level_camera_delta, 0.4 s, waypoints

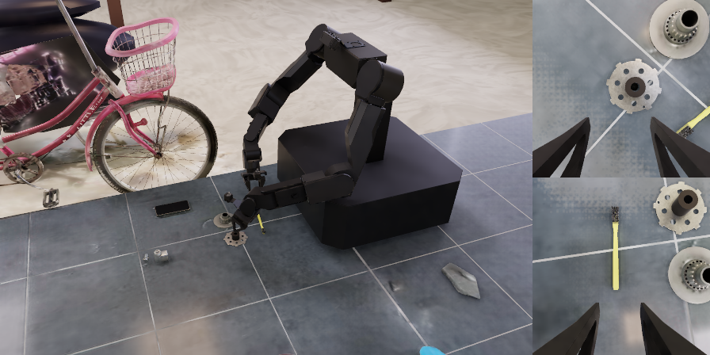R -46 1200 1635, 8 90 -44, -98 -1 -20, 39. L -101 1199 1427, -36 92 17, 47 2 88, 60. Camera 1299, 0 56 83, 100 0 0

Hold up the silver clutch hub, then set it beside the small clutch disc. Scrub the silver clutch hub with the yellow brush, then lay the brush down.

R505492509499499498501 L506492492502499502501
